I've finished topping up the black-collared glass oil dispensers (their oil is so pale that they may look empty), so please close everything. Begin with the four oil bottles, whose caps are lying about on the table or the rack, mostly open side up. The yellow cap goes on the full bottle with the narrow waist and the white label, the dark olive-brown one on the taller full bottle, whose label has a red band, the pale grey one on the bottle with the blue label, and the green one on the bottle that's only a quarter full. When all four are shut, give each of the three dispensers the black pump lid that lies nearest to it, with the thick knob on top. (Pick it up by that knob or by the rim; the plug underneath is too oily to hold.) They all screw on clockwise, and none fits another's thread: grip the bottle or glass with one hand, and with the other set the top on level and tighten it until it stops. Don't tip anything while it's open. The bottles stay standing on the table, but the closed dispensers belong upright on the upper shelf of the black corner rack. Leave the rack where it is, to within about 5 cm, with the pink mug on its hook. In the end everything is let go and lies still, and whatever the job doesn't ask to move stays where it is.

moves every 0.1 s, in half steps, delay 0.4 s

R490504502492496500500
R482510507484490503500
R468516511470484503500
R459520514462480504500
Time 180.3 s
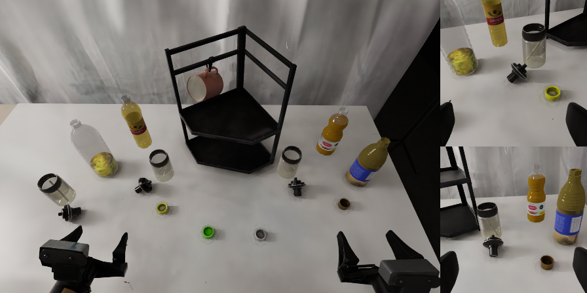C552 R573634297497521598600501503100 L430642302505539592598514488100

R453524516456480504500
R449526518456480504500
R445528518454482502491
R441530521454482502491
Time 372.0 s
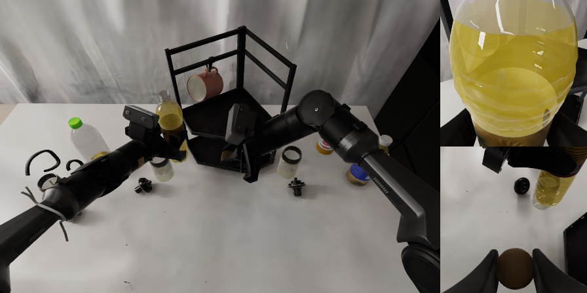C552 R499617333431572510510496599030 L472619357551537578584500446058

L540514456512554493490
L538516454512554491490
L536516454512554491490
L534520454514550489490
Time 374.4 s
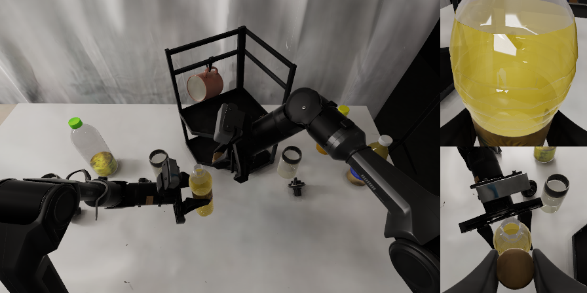C552 R493617332432573506508500600030 L490655331591536519520499402058

R496502504 L498500510
R496502504 L498500510
R498500504 L498500510
L498500508
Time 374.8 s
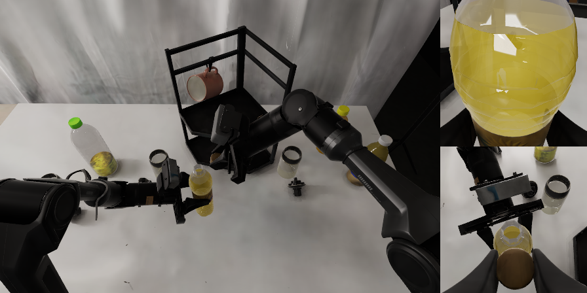C552 R492618332432573506508500600030 L490655331591536519520499402058

L498500506
L498500504
hold
hold
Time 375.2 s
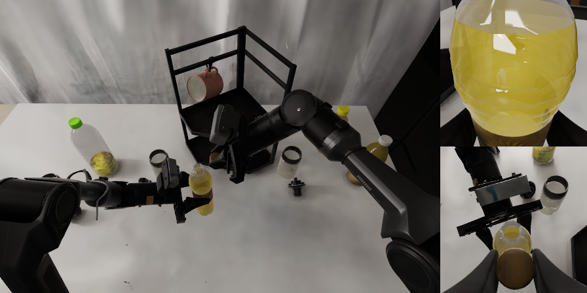C552 R492618332432573507509499600030 L490655332592535520521499402058

R476504501500500496500
R454508502500500492500
R440512501498500490500
R438512501497502488500
R460510500498502492500
R482512499498502494500
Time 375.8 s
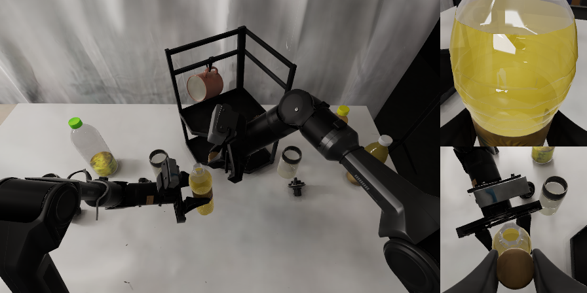C552 R490618333433574507509498600030 L490655332592535520522499402058

R498516496
R504516500
R504518500
R504520500
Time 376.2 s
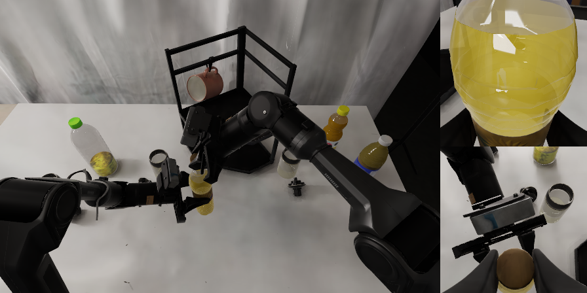C552 R480620333437577507509498600030 L490655332592535520522499402058

R504520498
R502524498
R502524498
R502520498
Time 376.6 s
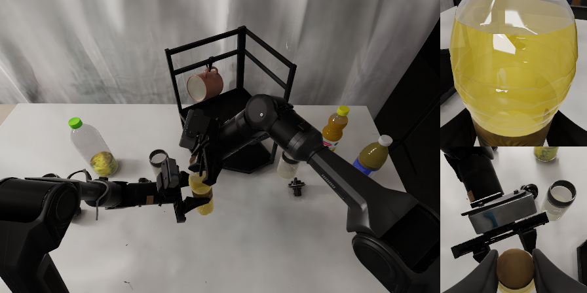C552 R480622333437578507510499599030 L489655332591535520522499402058

R500516498
R500516498
R502514498500514502500 L502500500500486500490
R502514500498528502500 L502500502500470500490
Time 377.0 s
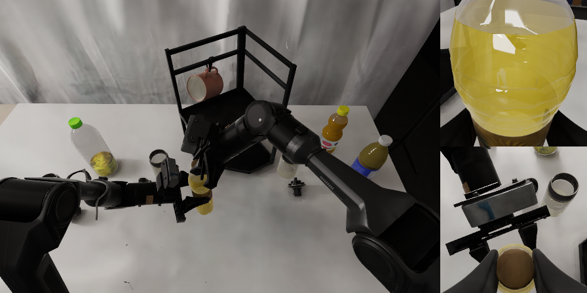C552 R481626333438578507510499599030 L489655333591535520522499403058

R502514500496540500500 L498500504500458500490
R502512500494546500500 L498500504498454500490
R504510498494548498500 L496500504500454500490
R504506496496546500500 L496500502500454500490
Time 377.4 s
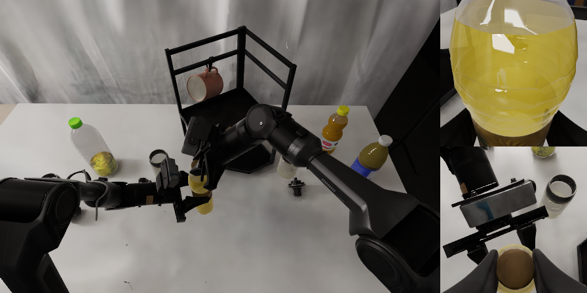C552 R481627333437577511513497599030 L489655333591535524526499403058

R504506496496546500500 L494500502500454500490
R504506494498544500500 L494498500500454500490
R504506494496544500500 L494498500498454500490
R504506492496544500500 L494500498498454500490
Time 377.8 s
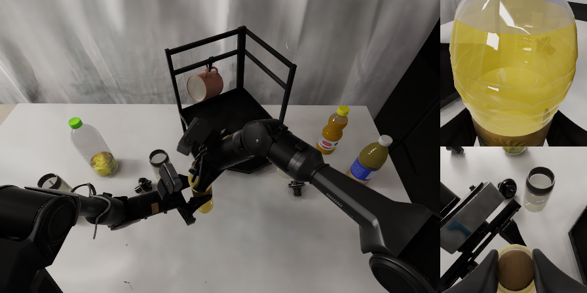C552 R481628335442577526538498593030 L488655335582535546549499413058

R504506494496546500500 L492500498500454500490
R504506492498546500500 L490498498500454500490
R504506492496546500500 L490500498500454500490
R504506492496546500500 L490500498498454498490
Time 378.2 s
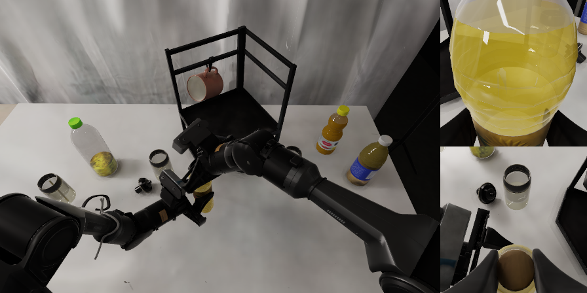C552 R482628336450577540560498580030 L488655336567535566570499429058

R506506492496546500500 L490500498498452498490
R506506494496548500500 L492500500500454498490
R506506496496534500500 L494500500500468498490
R506508494496520498500 L496498500500484498490
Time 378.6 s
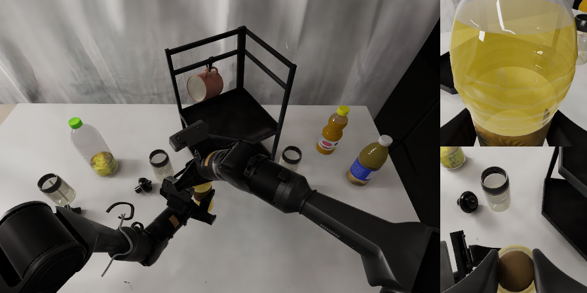C552 R483628336462577551579498562030 L486655337548535581586500449058

R506506494498506498500
R506506496
R506506494
R508506494498502496507
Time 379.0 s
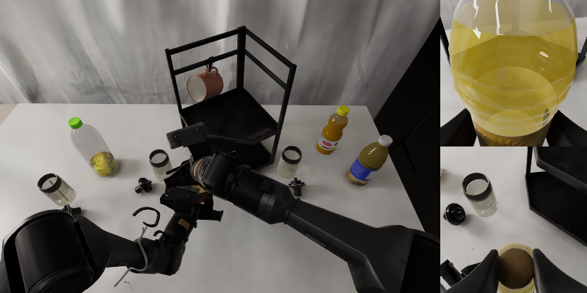C552 R483628336473577558590500543030 L484655337528536589595500470058

R506506496
R506506496
R506506496
R504504496
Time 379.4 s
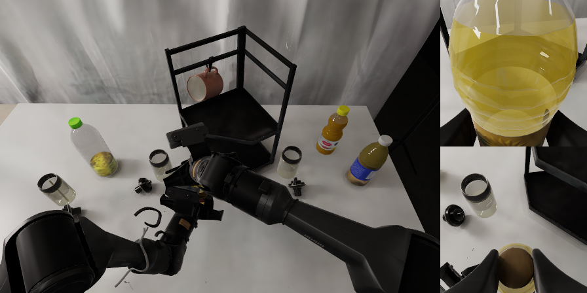C552 R483628336473577558591500542030 L484655337528536589596500470058

R504504496
R502504498
R502504498
R502504498
R502504498
R502504498
R502504498
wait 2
R502502498498500500530
R502502500498500500530
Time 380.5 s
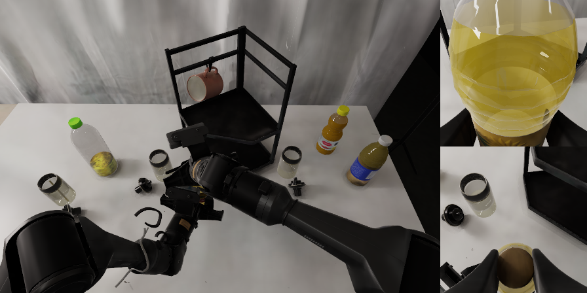C552 R483628335474577558591499542029 L484655337528536589595501470058

R498496504502500502518
R493484512506498506500
R493484512506498506500
R492486510504498504500
R494488508
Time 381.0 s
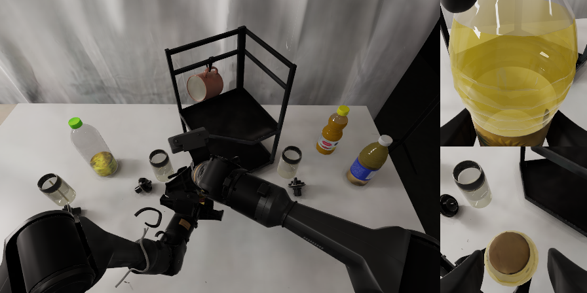C552 R485630333477580556591498541057 L484655337527536589596500471058

R494488506504484502500 L502500500502514502490
R494490506504470502500 L504500500502530502490
R496492504502458500500 L508500498502542502490
R496490500500456500500 L508500494500548502490
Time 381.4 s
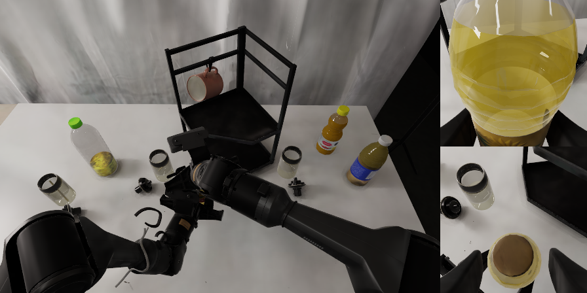C552 R484630334475579556591499541058 L484655337527536589596500471058

R496494496500454500500 L506500492500548502490
R496496492500454500500 L506500490500548504490
R498498492500454500500 L505500488500548504490
R498498492500454502500 L505500488500548504490
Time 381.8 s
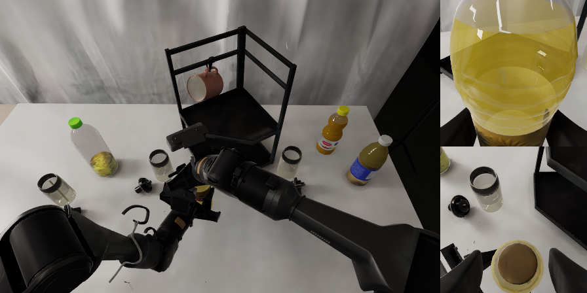C552 R483628335466578553583498555058 L485655338541535584590499457058

R498498490500454502500 L505500488500548504490
R496498490500454502500 L508500490500550502490
R497500488498452500500 L510500490502550502490
R497500488498452498500 L510500490502550502490
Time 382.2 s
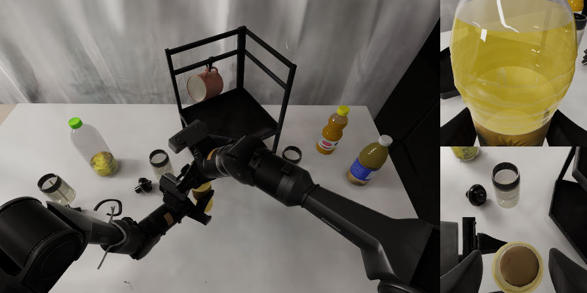C552 R482628335455578543566497575058 L487655337561535571576499435058

R495504488496452498500 L510500490500548502490
R495506486496452498500 L507500488500548502490
R497506486496452500500 L505500488500548502490
R497504484496450500500 L505500486500550502490
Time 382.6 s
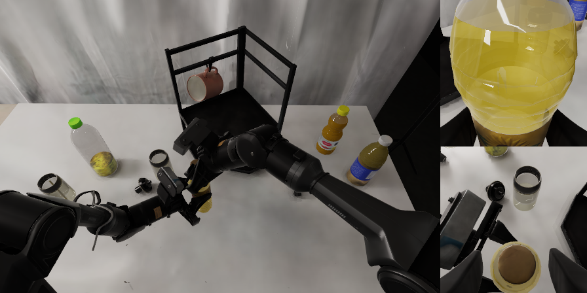C552 R481627335444577531545497589058 L487655336577535553557499418058

R497502486496466500495 L503500488500534502490
R497502486494480500495 L502500490500518500490
R497502488494492500494 L502500494500506500490
R498500492494496502494
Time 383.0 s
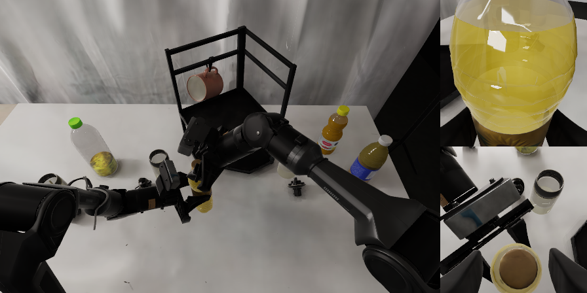C552 R481627334439578516521496598058 L489655335588536531534499406058

R498500492494498502494
R498502492494498502494
R498502494496498500494
R500502496498498500494
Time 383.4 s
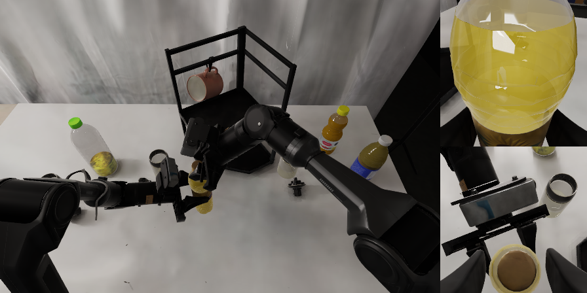C552 R480627333438578509510496599052 L489655333591536522523499403058

R500500498498500500494
R500500500500500500494
R500500500500500500494
R500500500500500500494
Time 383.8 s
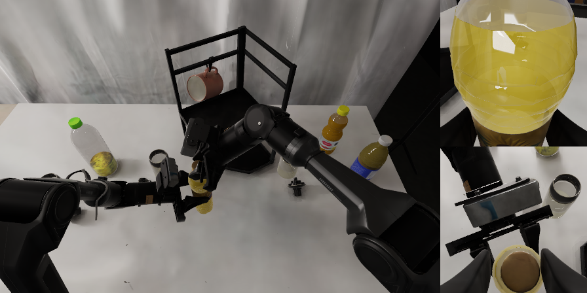C552 R480627333438578507509498600043 L489655333591536521523499403058

R498500500500500500494
R498500498500500500494
R498500498500500500494
R498500498500500500494
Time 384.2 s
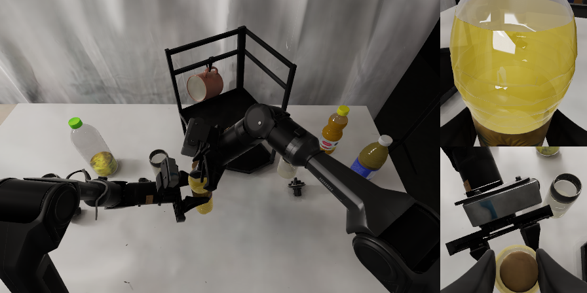C552 R480627333438578507509499600035 L489655333591536521523499403058

R500500498500500500495
R500500498500500500495
R500500500500516500507 L498500504500484500490
R500500502498530500500 L498500506500468498490
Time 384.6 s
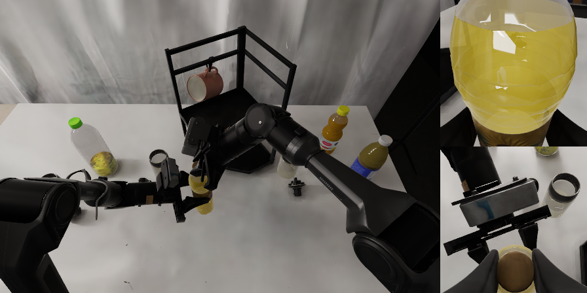C552 R481627333437578507510499600030 L489655333591536521522499403058

R498502504498544502500 L496500508500456500490
R498502510498554504500 L493500514498448500490
R496500510498556504500 L491500514498448500490
R498500510498554504500 L489500515500448500490
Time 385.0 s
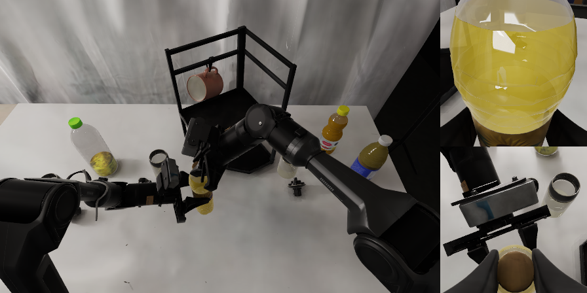C552 R481627333438578509511498599030 L489655333591535523525500403058

R500500506498552502500 L487500515500448500490
R502500504498550502500 L485500515498446500490
R502500504498552504500 L483500515498446500490
R502500502498552504500 L479500515498444500490
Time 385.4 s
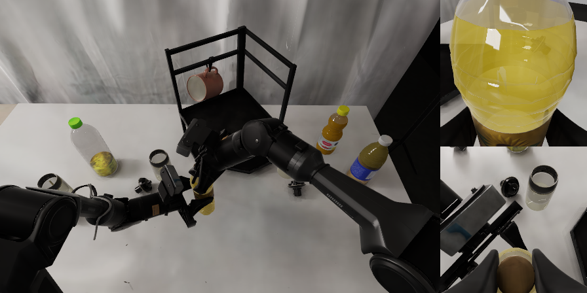C552 R481628334442578524536498593030 L490655334583535544548499412058

R502500500496550504500 L479500515498446502490
R504500498498548502500 L477500515496444500490
R502500494496534502500 L479500513496460500490
R498500492498518502500 L478500511496476500490
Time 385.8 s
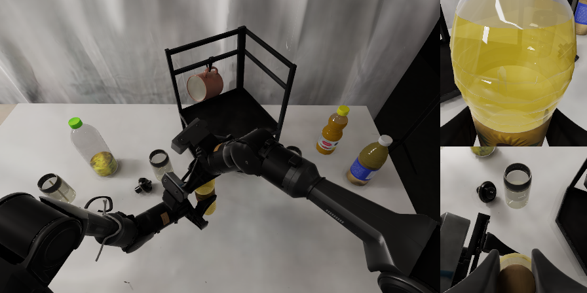C552 R482628336451578540560497580029 L489655334569534564568500427058

R498502492496508502500 L480500511496486498490
R498502492 L482500511496490498490
R498502490 L482500511498492498490
R498502492 L482500511498492500490
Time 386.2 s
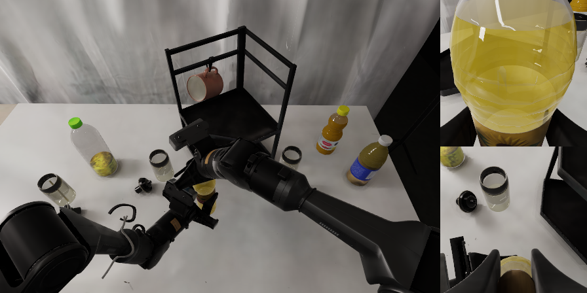C552 R483627336461577550577497564028 L489655335552534578583502444058

R498502492 L484500511498492498490
R498502492 L486500511498494498490
R500502492 L486500511498494498490
R500500492 L488500511498494498490
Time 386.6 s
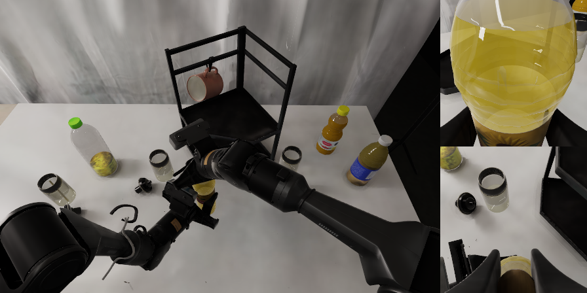C552 R483627336461577551578498562028 L488655335551535578583501445058

R500500494 L488500509498494498490
R498500494 L488500509498494498490
R500500494 L488500509498494498490
R500500496 L488500511500494498490
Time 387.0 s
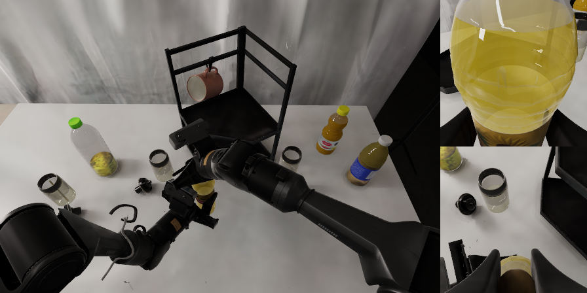C552 R483627336461577551579499562028 L488655335551535579584502445058

L490500508
L490500508
L490500508
L490500508
